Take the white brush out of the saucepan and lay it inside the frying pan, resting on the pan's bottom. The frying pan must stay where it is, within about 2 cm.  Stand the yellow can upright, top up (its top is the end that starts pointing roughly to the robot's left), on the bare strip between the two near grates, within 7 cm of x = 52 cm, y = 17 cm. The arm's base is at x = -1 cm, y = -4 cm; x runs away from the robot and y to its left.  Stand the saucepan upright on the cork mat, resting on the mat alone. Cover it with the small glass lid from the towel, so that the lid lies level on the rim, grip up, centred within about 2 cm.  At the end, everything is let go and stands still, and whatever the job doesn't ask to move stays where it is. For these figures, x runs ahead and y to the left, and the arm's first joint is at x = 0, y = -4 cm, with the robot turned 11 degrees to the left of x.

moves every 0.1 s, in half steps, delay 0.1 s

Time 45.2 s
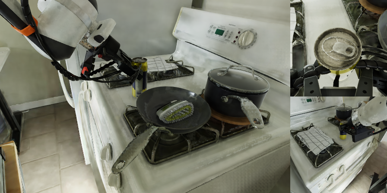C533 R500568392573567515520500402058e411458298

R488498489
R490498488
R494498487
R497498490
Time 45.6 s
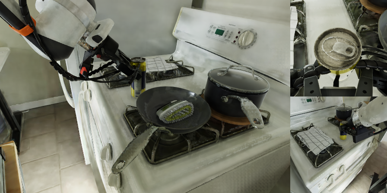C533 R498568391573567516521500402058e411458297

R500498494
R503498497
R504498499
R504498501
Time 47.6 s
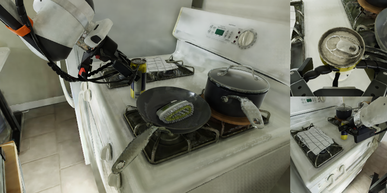C533 R498568390573566515521499402090e410458295

R408408481
R402380474
R406368469
R431394467
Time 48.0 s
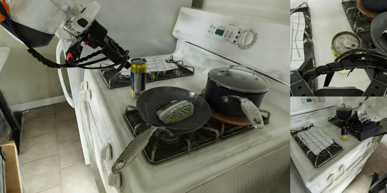C533 R489555391574566515520500402090e404457287

R452428469
R469470476495498506500
R478498484496498508500
R482512491496498508500
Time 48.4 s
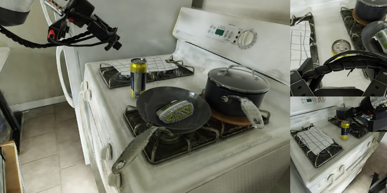C533 R484541388575564516520501402090e397458274

R484516497496498508500
R484516497495498506500
R485514499495498506500
R487512500497498505500
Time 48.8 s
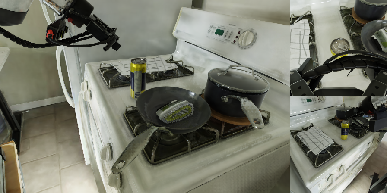C533 R483542387574565515520500402090e397458274

R492506501
hold
hold
hold
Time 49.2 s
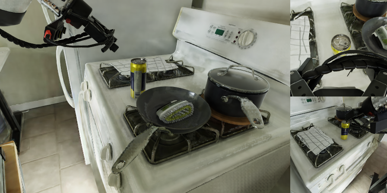C533 R482543387573567515521500402090e397458274

hold
hold
hold
hold
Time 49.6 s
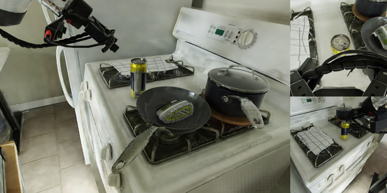C533 R482543387573567515521500402090e397458273

hold
hold
hold
hold
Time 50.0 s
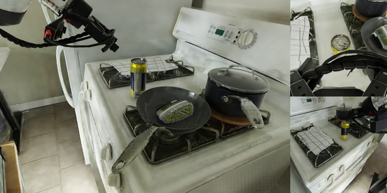C533 R482543387573567515521500402090e397458273

hold
hold
hold
hold
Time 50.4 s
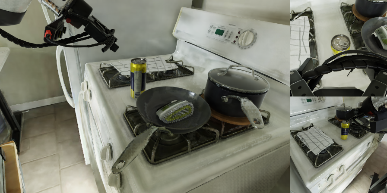C533 R482543387573567515521500402090e397458273

hold
hold
hold
hold
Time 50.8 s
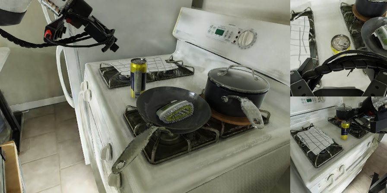C533 R482543387573567515521500402090e397458273

done
